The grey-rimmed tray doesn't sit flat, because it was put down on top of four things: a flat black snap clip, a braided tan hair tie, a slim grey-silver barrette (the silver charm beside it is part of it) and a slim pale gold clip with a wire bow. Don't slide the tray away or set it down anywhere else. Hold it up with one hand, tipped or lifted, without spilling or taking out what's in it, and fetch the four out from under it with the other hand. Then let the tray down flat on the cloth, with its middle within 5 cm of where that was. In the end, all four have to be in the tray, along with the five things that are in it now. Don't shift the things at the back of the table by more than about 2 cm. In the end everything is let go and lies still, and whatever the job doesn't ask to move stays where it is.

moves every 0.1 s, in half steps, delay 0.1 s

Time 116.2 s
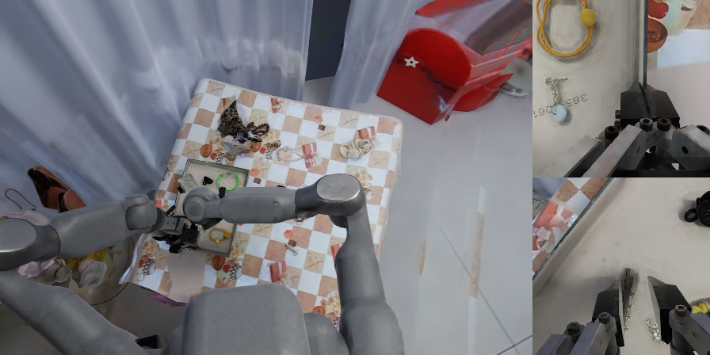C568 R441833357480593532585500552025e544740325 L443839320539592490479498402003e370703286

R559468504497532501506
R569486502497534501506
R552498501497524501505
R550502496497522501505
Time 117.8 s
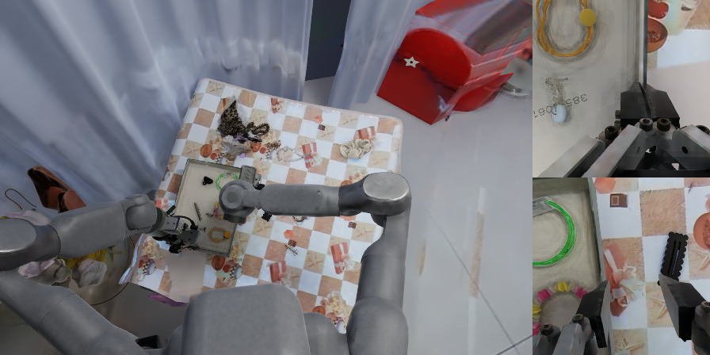C568 R486828358507595531597501477044e568735323 L443839320539592490479498402003e370703286

R555532498498530499500e520500494
R547530497496524498500e514494497
R535538500498516499500
R524544504500514500500
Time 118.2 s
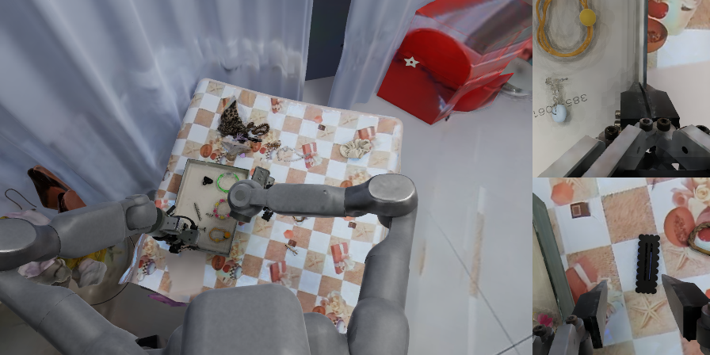C568 R494833358511595528592500461048e571736322 L443839320539592490479498402003e370703286

R527552499498512499500
R520542498498510499500
R519534497498510499500
R512520499
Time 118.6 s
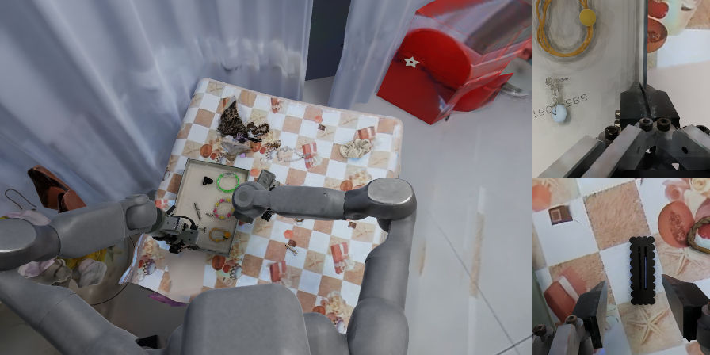C568 R497841358513595527589501454048e572739321 L443839320539592490479498402003e370703286

R510516498
R507516499500504500500
R510518498e495500502
R509516500499504497500e495498502
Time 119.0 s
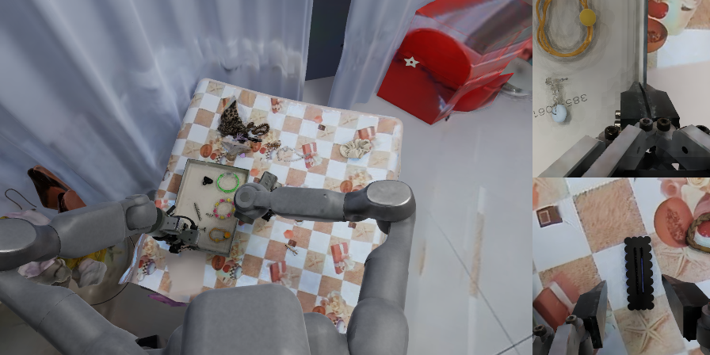C568 R499845358513596526588501452048e572741320 L443839320539592490479498402003e370703286

R508512501
R504510502500504500500
R505514498
R505512498
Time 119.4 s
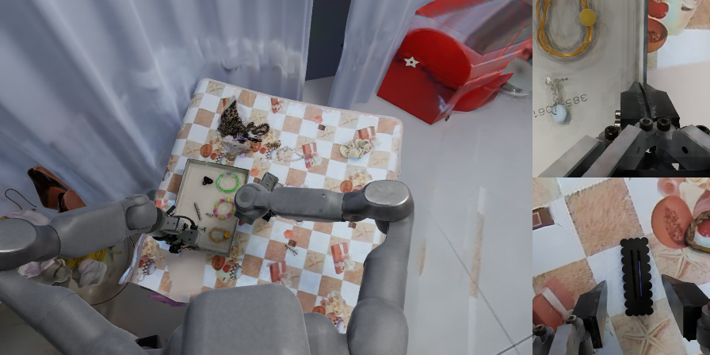C568 R499847358514596526587500450048e571741321 L443839320539592490479498402003e370703286

R505506498
R504502500
R504502500
R504502500
R504502500
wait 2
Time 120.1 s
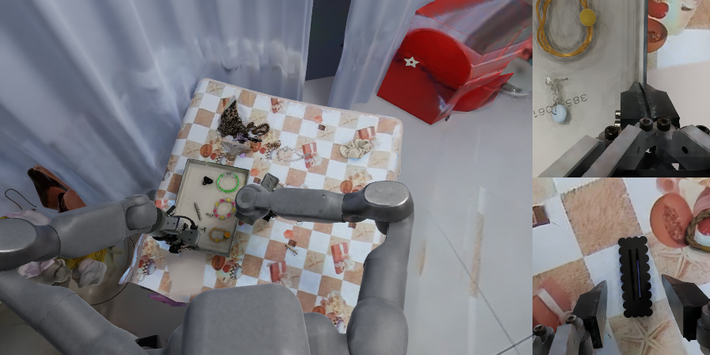C568 R500848358515596525587500450048e571742320 L443839320539592490479498402003e370703286

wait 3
R503514499
R504526500
R505528498
R502524496
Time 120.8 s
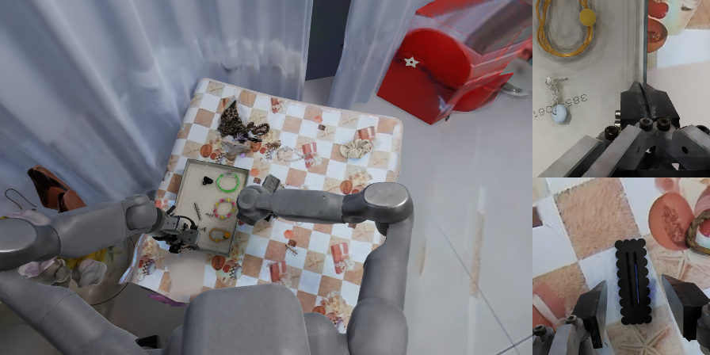C568 R501851358515596526586500449048e571743320 L443839320539592490479498402003e370703286

R497520497
R497518497
R496510498500500500460
R496504498500500500460
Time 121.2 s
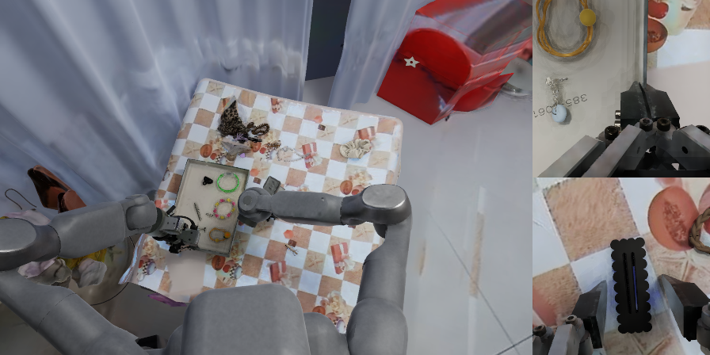C568 R501854358515595526586500449043e571745319 L443839320539592490479498402003e370703286

R495504498500500500462
R495504496498500499473
R496504494498500499473
R496504494499498502473
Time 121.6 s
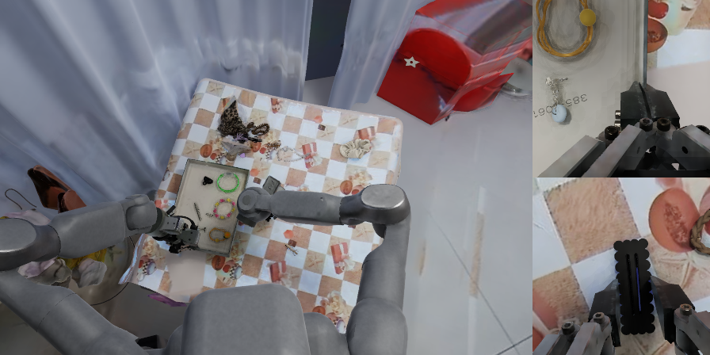C568 R501854359516595526586500448028e570745319 L443839320539592490479498402003e370703286

R493484495
R493466495
R475432502500492500490
R458410512500484500490
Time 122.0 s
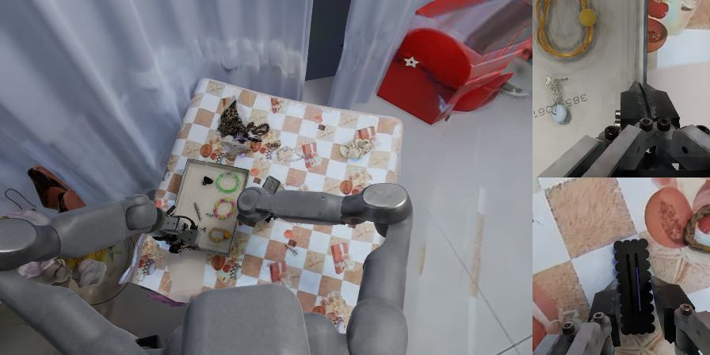C568 R501851358516596525586499450028e571743320 L443839320539592490479498402003e370703286

R441402516501476503490e486462518
R436404516501476503490e482464516
R447426512501482503490
R456442511502486501490
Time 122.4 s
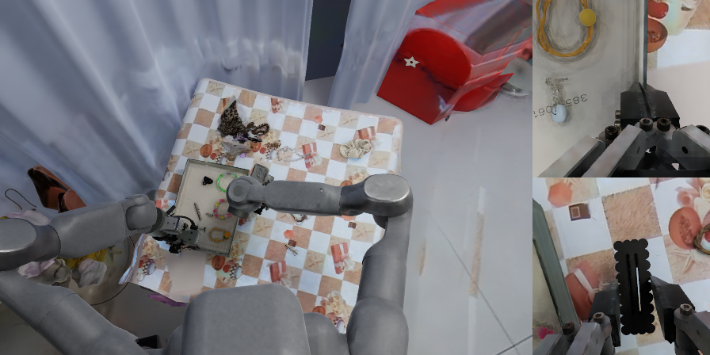C568 R492834360512596527592499462028e569736323 L443839320539592490479498402003e370703286

R477468503502492501490
R487484501
R496496500
R497496503
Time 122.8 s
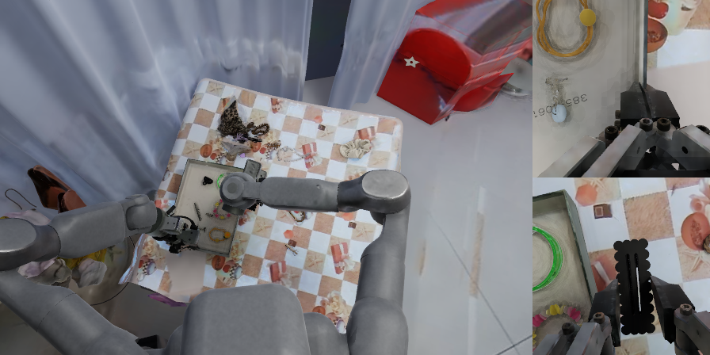C568 R488829360510596528594500466028e567734324 L443839320539592490479498402003e370703286

R497496501
R497496501
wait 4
R484500502500494500490 L512500497
R470500504500488500490 L525500493
R446500509500480500490 L547498488
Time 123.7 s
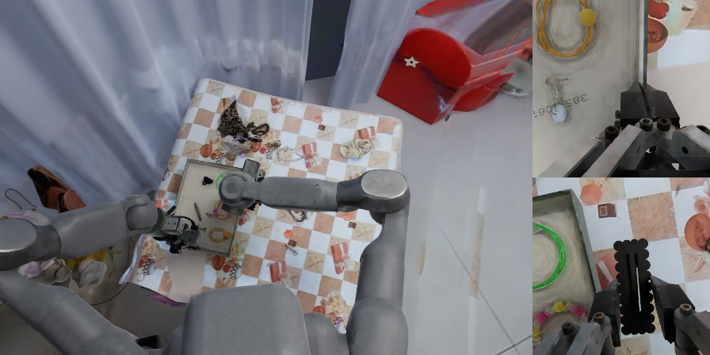C568 R486828361509596528595500469028e566733325 L444839320539592490480498402003e370703287

R436500511500474500490 L557498484
R430502511500472500490 L565498480
R432502510500474500490 L568498479e514524519
R460502507501486498490 L542498488e505520509
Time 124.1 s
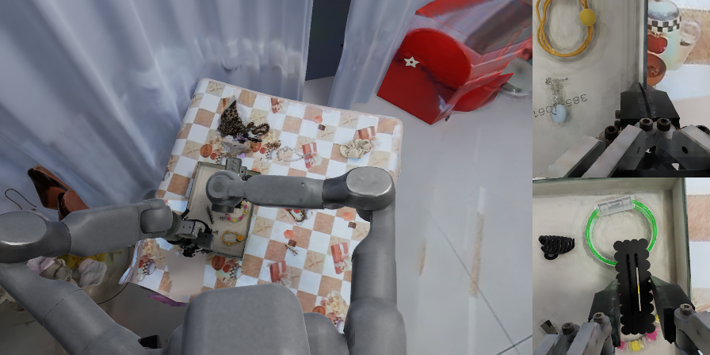C568 R473828362503596529599500487028e558733326 L455839317538592490480498402003e373704291

R468508508501486498490 L540498489
R465514506500482500490 L540500489
R468512503500486500490 L541498485
R486520503501494498490 L528500490
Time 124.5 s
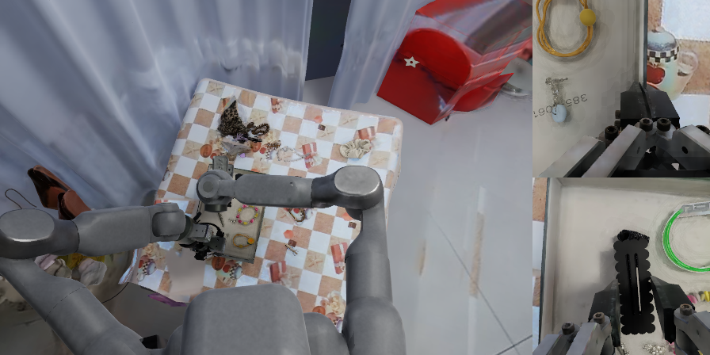C568 R465829364500595530600501499028e552733327 L463839315539592490480498402003e375707293

R495528502 L519500495
R497532497498498499490e494526493 L517500496
R498528495e496524494 L512500497
R498522495 L510498498
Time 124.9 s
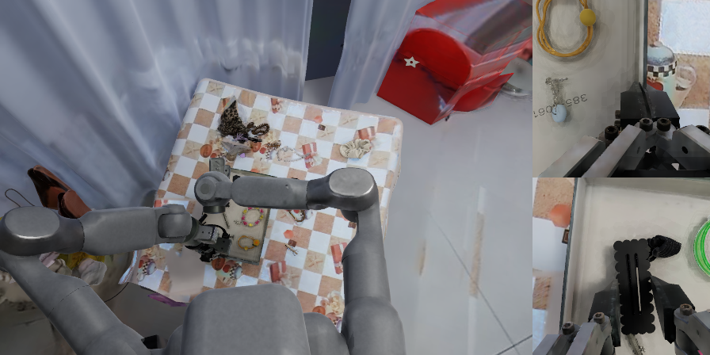C568 R463833365500595530600500502028e550735326 L466839314539592490480498402003e377708295

R497514497 L510498498
R499516497 L507500499e498510499
R500518496 Le497510497
R502518496
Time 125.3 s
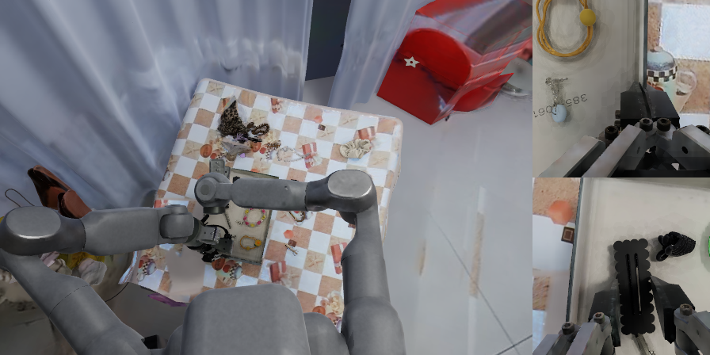C568 R463835365499595530600500501028e549737326 L467839313539592490480498402003e377708295

R502518496
R502514496498498499514
R502510496498498499511
R502506496500500500508
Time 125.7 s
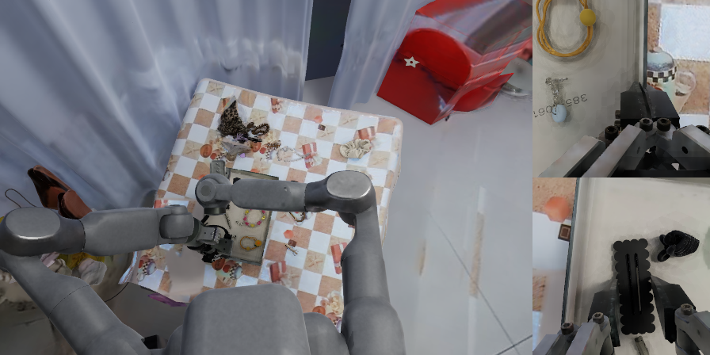C568 R463837364499595530600500502033e549738326 L467839313539592490480498402003e377709295

R502504496
R502506496
R501504498
hold
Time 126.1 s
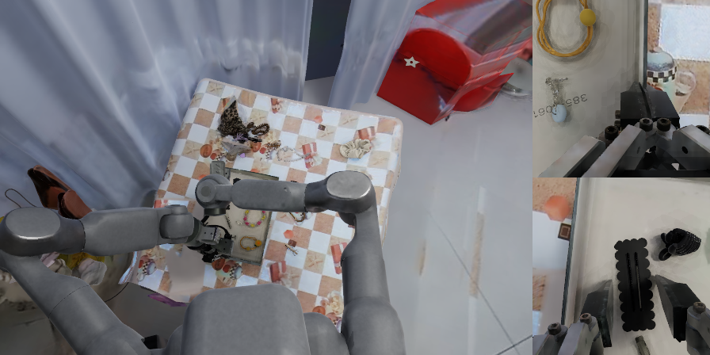C568 R463837364499595530600500502038e549738326 L467839313539592490479498402003e377709295

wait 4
R501482498
R503462499500498500500
R530446500502488501500
R558442497504480502500
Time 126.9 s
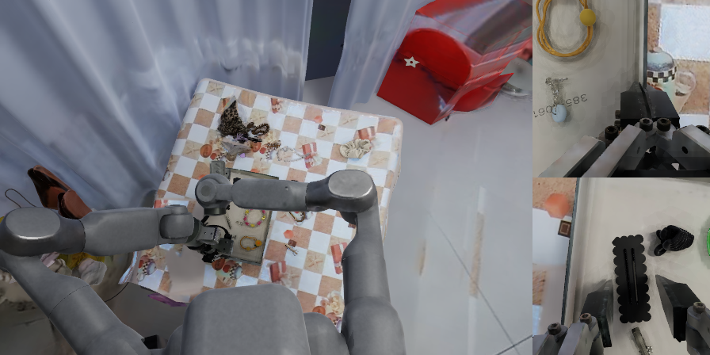C568 R464834363499596529600500504038e552736326 L467839313539592490479498402003e377709295

R577464494505482502508
R574484491504482502508
R574496486503482499506
R574496491504484500506
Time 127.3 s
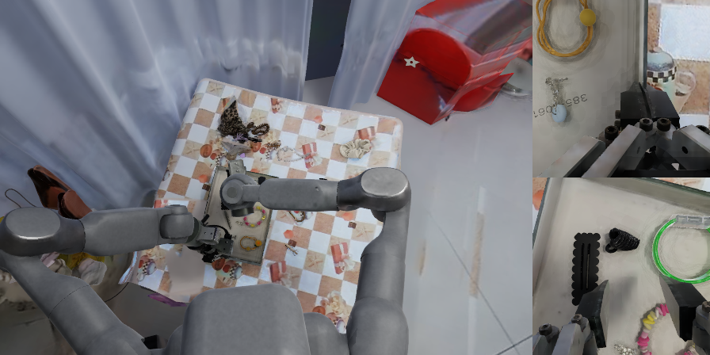C568 R478828362494595531598501517044e569731324 L467839313539592490479498402003e377709295

R575496487504484502505e586498468
R575498487502484501500e587500461
R573500484502484501506
R574498486502484501505
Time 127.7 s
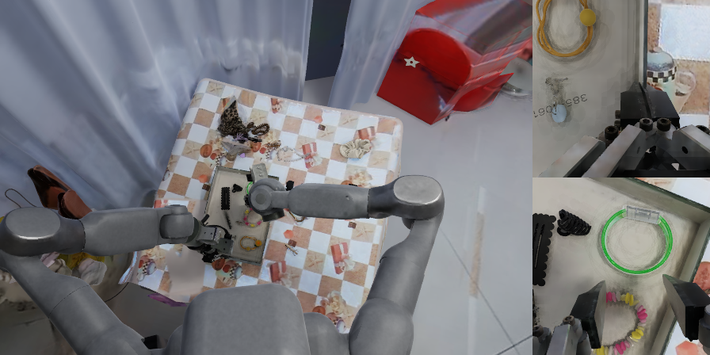C568 R492828360489594533596501529050e585729318 L467839313539592490479498402003e377709295

R576498485502484501500
R576496490503486499506
R575498487503484499505
R573496488504484502500
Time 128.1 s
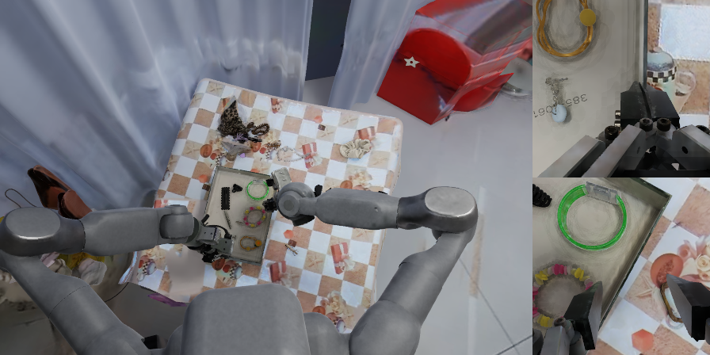C568 R506828357485593532591500541057e599726309 L467839313539592490479498402003e377709295

R573514488502484501505
R568530488502484501500
R561536490502486501500
R542546490501490498500e513492486
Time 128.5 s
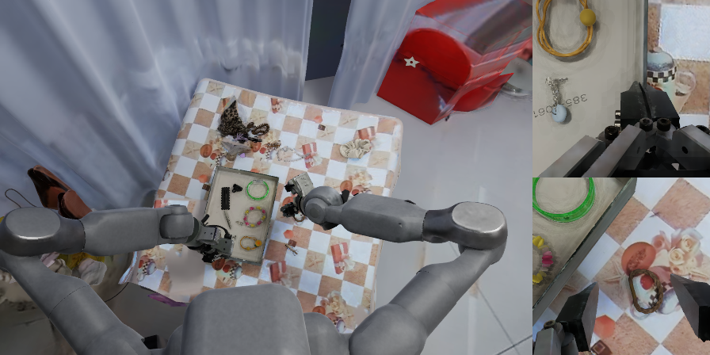C568 R519832355479592533585501552062e610723300 L467839313539592490479498402003e377709295

R519550495499494497500e494496508
R506544501500494500500
R505534504
R505532498500498500500
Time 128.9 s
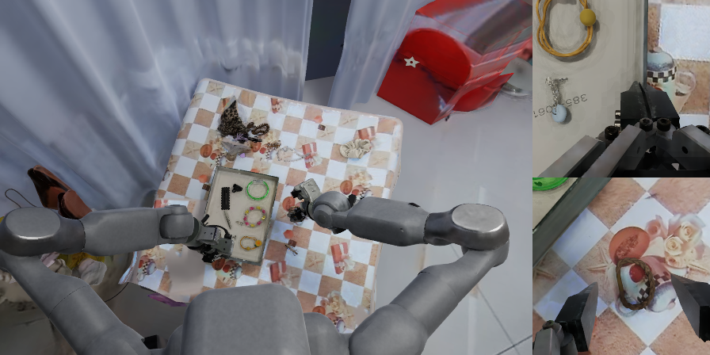C568 R522840355478592532582500557062e611723299 L467839313539592490479498402003e377709295

R501518498e490492513
R501514498e489488515
R500510504501498498500
R500512504
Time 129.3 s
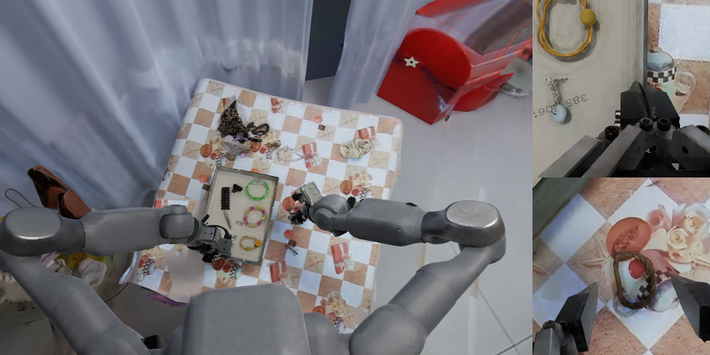C568 R523845354477592531582501557062e609723301 L467839313539592490479498402003e377709295

R498510504502498501500
R500512500
R501514498500498500500
R500512500e490494513
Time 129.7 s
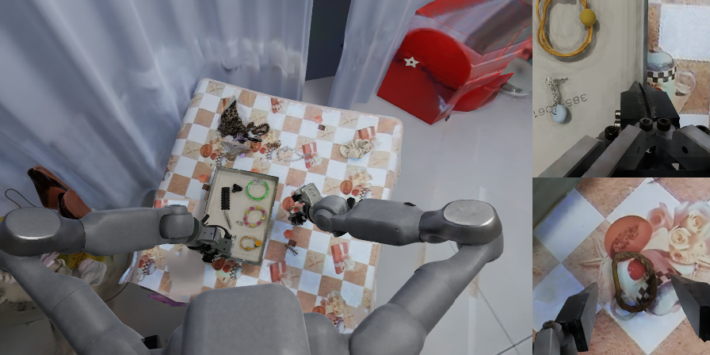C568 R523847354477592532581500558062e608724302 L467839313539592490479498402003e377709295

R499506502e491492511
hold
R498496504
R498498504
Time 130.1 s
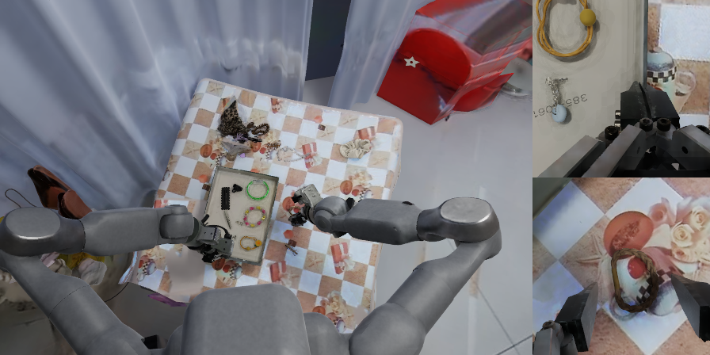C568 R523849354477592531581500559062e607723303 L467839313539592490479498402003e377709295

R498498504
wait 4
R499512502500498500500
R498524504500496500500
R502528501
R503526497
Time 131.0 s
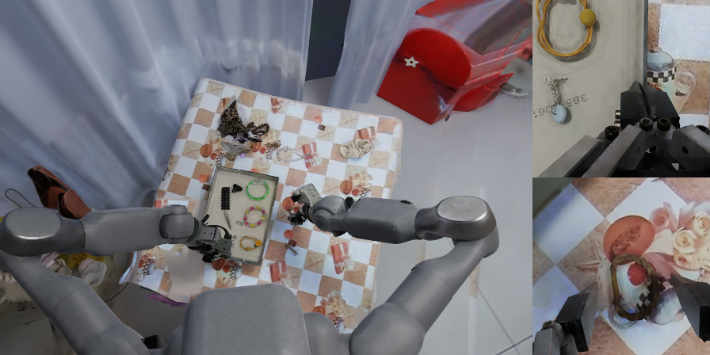C568 R522851355476592532580500560062e606724304 L467839313539592490479498402003e377709295

R502520496
R502520496
R501512498500498500460
R502508496500498500460
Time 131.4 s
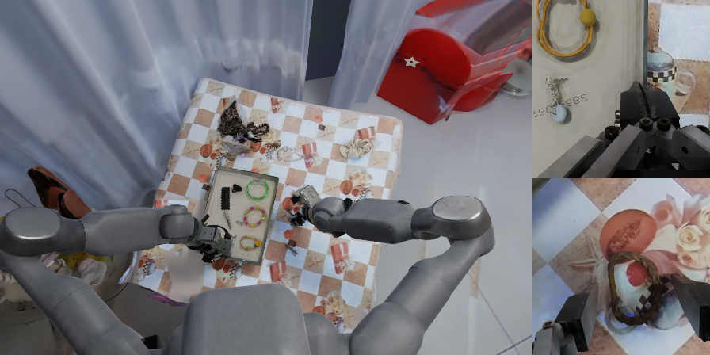C568 R522854355476592531580500560058e605725305 L467839313539592490479498402003e377709295

R502504496498500499460
R502504496498500499460
R502504496499500497460
R502504496501500498460
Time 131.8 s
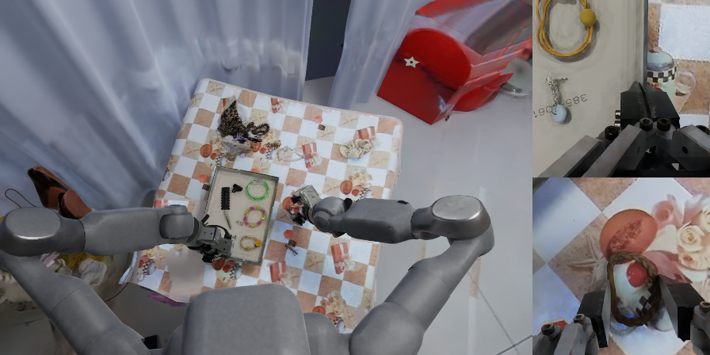C568 R522854355476592531580500560042e605725305 L467839313539592490479498402003e377709295

R500486496
R501468494
R487434501500496500490
R473412506500492500490
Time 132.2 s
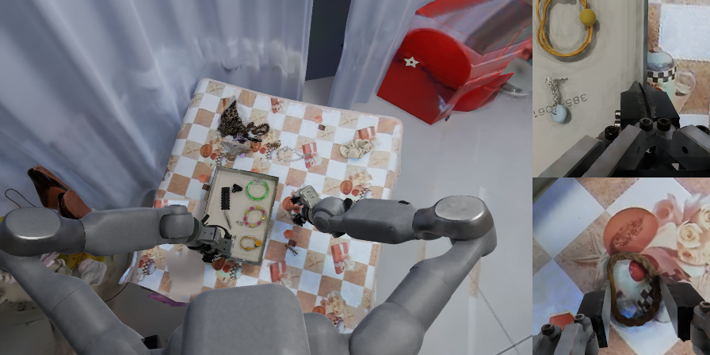C568 R522851354477592530579500561042e606723304 L467839313539592490479498402003e377709295

R459400513502490501490
R458402512504490502490
R465422511504492502490
R474442508502494501490
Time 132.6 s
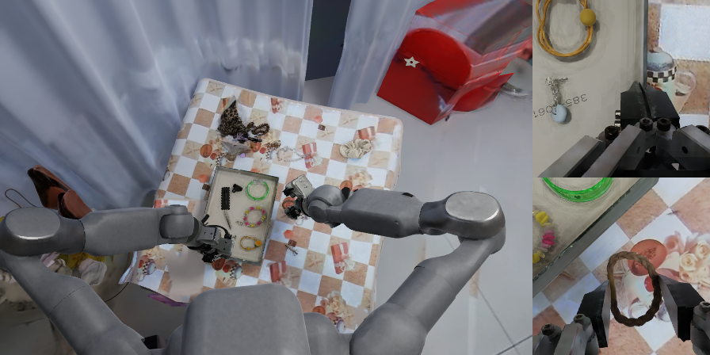C568 R516834355475592529575500566042e607716304 L467839313539592490479498402003e377709295

R489470506e493470506
R494486504e493478506
hold
hold
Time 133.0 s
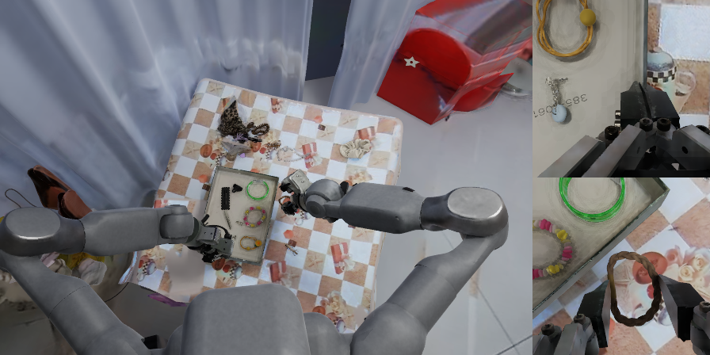C568 R514828356474592529574500567042e606712305 L467839313539592490479498402003e377709295

hold
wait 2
R478500501502498501490
R457500503502496501490
R437500503500492500490
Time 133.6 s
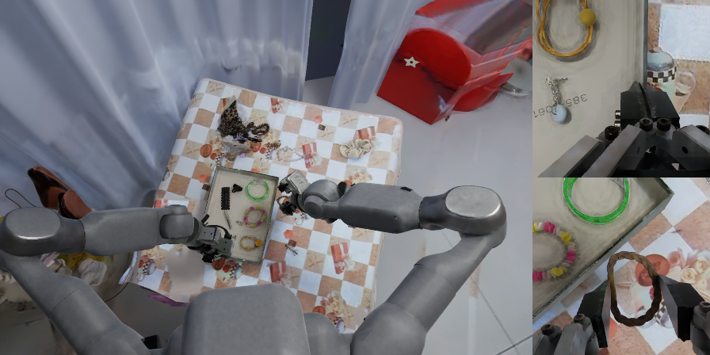C568 R511828356474592529573500568042e604712307 L467839313539592490479498402003e377709295

R430500506500490500490e440486548
R427500507500490500490e435482548
R432500510501492498490
R430500511500492500490
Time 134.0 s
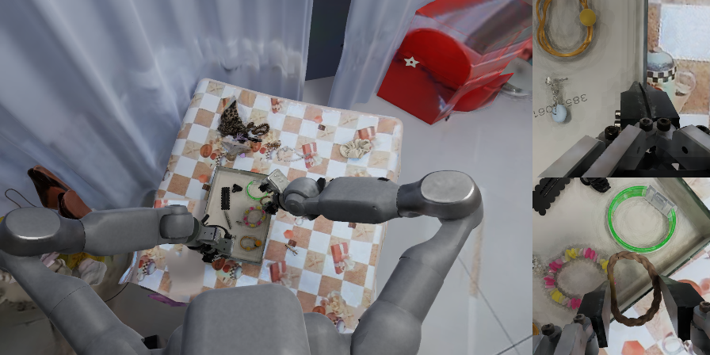C568 R497828356472592527569500572042e593711315 L467839313539592490479498402003e377709295

R424498508502490501490
R452500505e449484526
R453506503500494500490e445482526
R450508509501492498490
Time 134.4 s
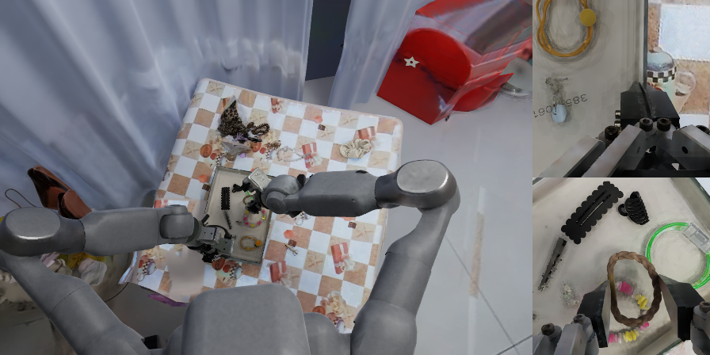C568 R484828357470592525565500576042e582710321 L467839313539592490479498402003e377709295

R442506507500492500490
R461506505
R480518502e464492513
R491528500e467492510
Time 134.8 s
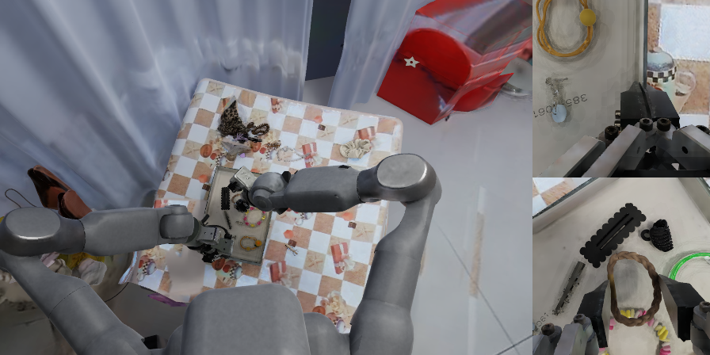C568 R475829358469592524562500578042e574709325 L467839313539592490479498402003e377709295

R499530502
R500524504
R497520501500498500490
R498516499e482494505
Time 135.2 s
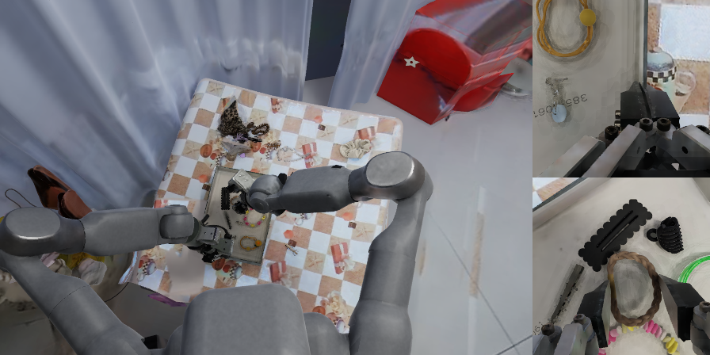C568 R474834358469592524562500579042e569709326 L467839313539592490479498402003e377709295

R500514500e482492505
R503512503
R503512503
R502514501
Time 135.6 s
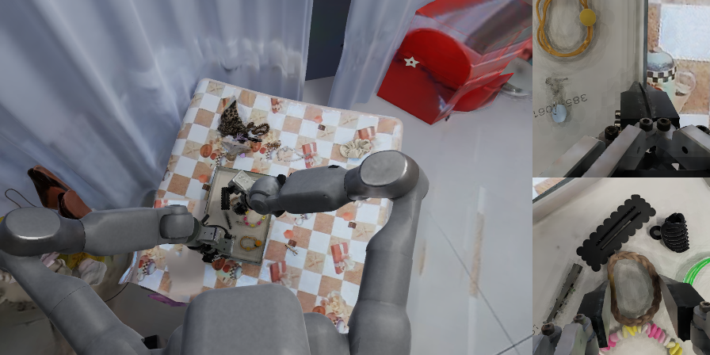C568 R474836358469592524561500579042e567709327 L467839313539592490479498402003e377709295

R501512498
R500508500498500499514
R500504500500500500511
R503504499500500500509
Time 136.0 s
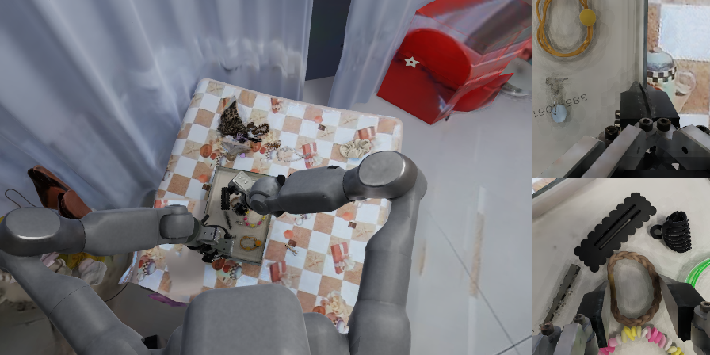C568 R474838358469592524561500579046e566710327 L467839313539592490479498402003e377709295

R503504499
R503504499e495496502
Re495494502
hold
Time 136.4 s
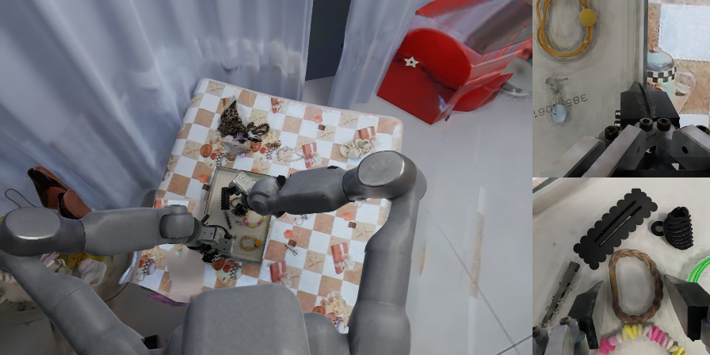C568 R474838358469592524561500579051e566710327 L467839313539592490479498402003e377709295

hold
hold
hold
hold
hold
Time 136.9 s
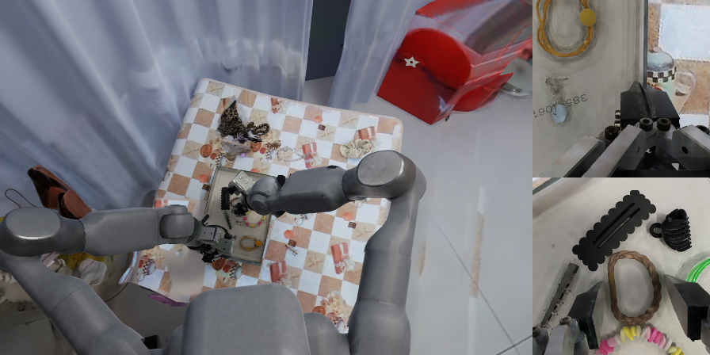C568 R474838358469592524561500579051e566709327 L467839313539592490479498402003e377709295

hold
R501482498
R501464498
R520448485
R539440471
R553462458500502500495
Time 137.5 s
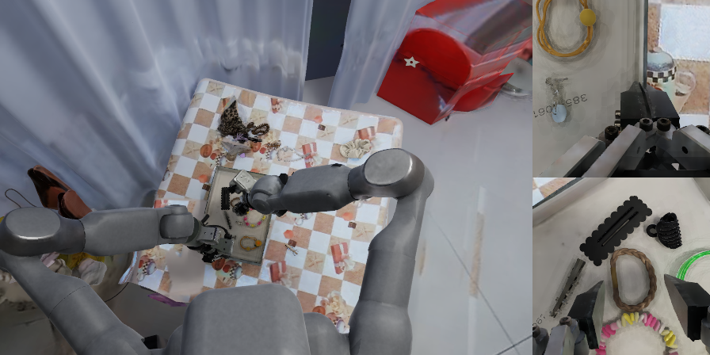C568 R476831356469592524561500579052e570704326 L467839313539592490479498402003e377709295

R558486453500502500495
R557500450
R558500453498502499495
R560500452
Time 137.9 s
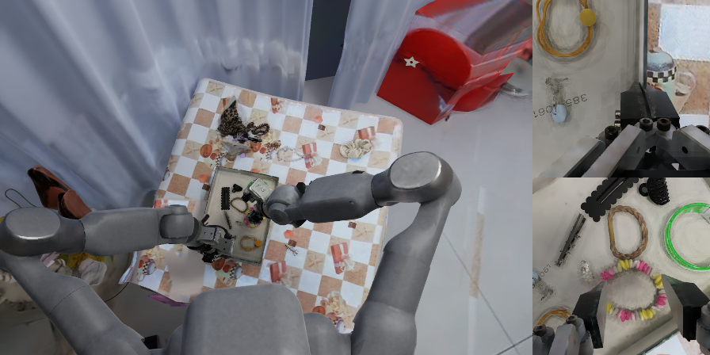C568 R487828348469592525562500578047e581700321 L467839313539592490479498402003e377709295

R558500453
R558502453500502500495
R558502451
R556504452e561512461
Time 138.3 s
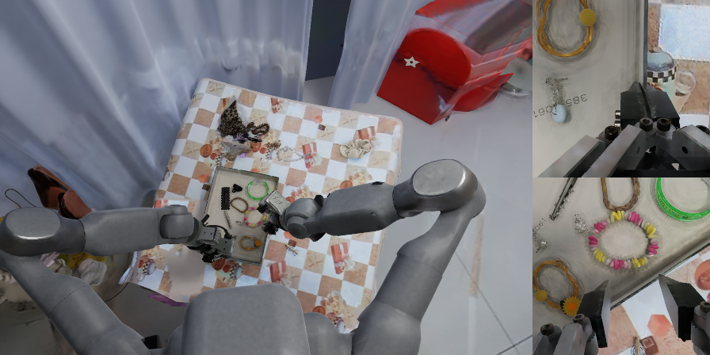C568 R498828339469592525563500578041e591699316 L467839313539592490479498402003e377709295

R550520456e554526467
R547540457
R543546457496504498500
R531550470
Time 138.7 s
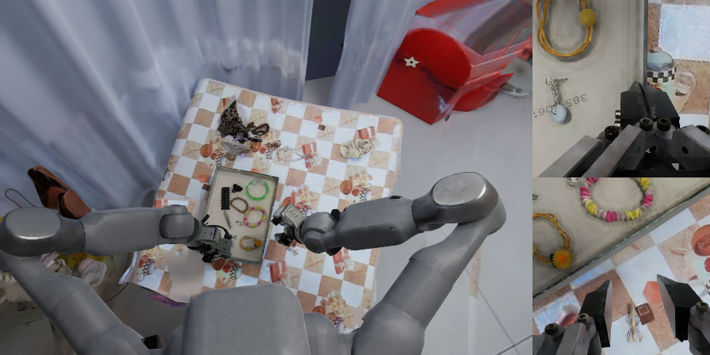C568 R508832332469592526563499577040e599703310 L467839313539592490479498402003e377709295

R515548480
R513546486e505538498
R509538489e508534497
R508530491
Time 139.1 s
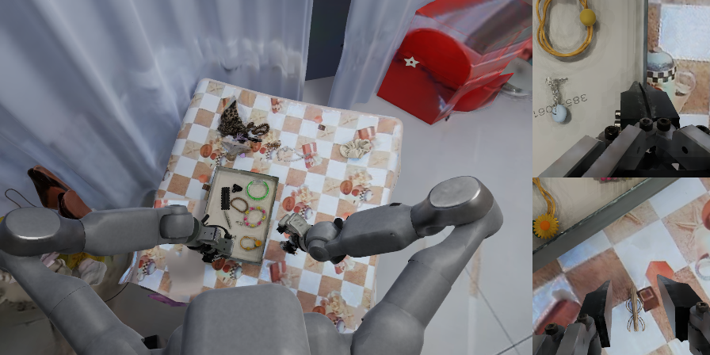C568 R511841329470592525564500577040e600708310 L467839313539592490479498402003e377709295

R504516495
R503514497
R503516497
R504516495
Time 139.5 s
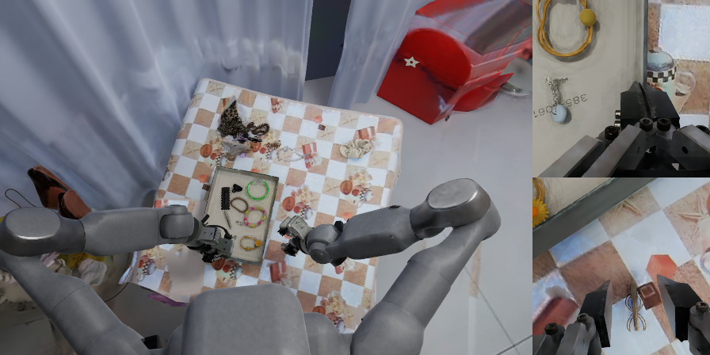C568 R512844328470592525564500577040e601711310 L467839313539592490479498402003e377709295

R504516495
R504516495
R502516495
R502512495
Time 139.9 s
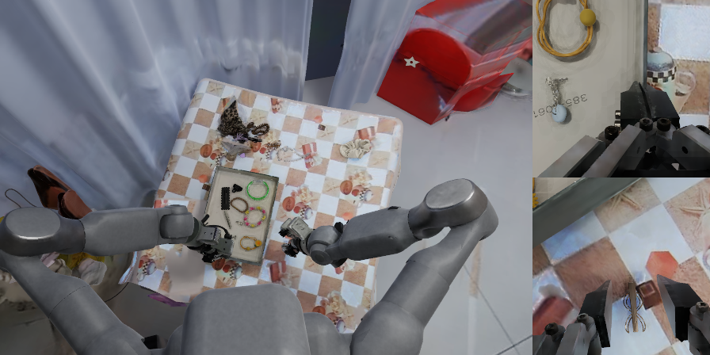C568 R513847328470592525564500576040e600713310 L467839313539592490479498402003e377709295

R502508496
R502504496
R500502496
R500502496
